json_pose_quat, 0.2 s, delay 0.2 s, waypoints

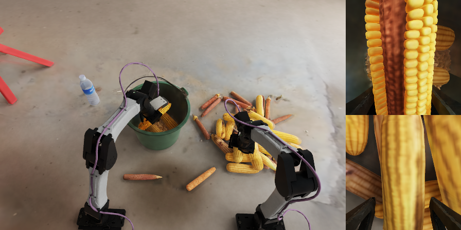R 325 -287 76, 12 -9 -99, -27 -96 5, 63. L 445 139 155, 27 -22 -94, -69 -72 -3, 48. Camera -114 30 1004, 56 2 -83, 3 -100 0
{"right": {"position": [0.325, -0.287, 0.076], "rotation": [0.036, 0.988, -0.136, 0.063], "gripper": 0.063}, "left": {"position": [0.445, 0.139, 0.155], "rotation": [0.052, 0.912, -0.371, 0.169], "gripper": 0.048}}

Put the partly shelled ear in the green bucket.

{"right": {"position": [0.337, -0.288, 0.062], "rotation": [0.033, 0.987, -0.136, 0.079], "gripper": 0.062}, "left": {"position": [0.439, 0.137, 0.095], "rotation": [0.057, 0.919, -0.367, 0.133], "gripper": 0.044}}
